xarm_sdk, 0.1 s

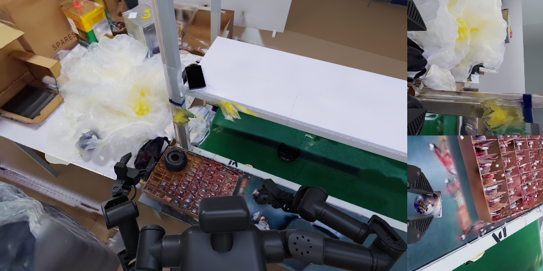R 308 -234 69, 44 37 -82, 72 -69 7, 34. L 485 337 250, 93 -26 -26, -28 -96 -3, 108. Camera -156 47 1299, 57 -1 -82, -5 -100 -2
right.set_servo_cartesian([307.7, -233.7, 68.8, 175.3, -34.8, 49.0])
right.set_gripper_position(266)
left.set_servo_cartesian([485.1, 337.0, 250.2, -173.7, -74.9, -22.1])
left.set_gripper_position(850)

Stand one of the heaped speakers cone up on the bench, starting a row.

right.set_servo_cartesian([330.5, -258.2, 55.4, 178.7, -47.9, 42.3])
right.set_gripper_position(160)
